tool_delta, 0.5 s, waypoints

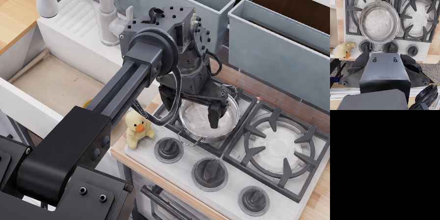R 41 468 317, 18 98 -3, 88 -17 -45, 56. Camera 602, 0 83 56, 100 0 0

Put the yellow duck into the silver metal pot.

R497439510514504413500
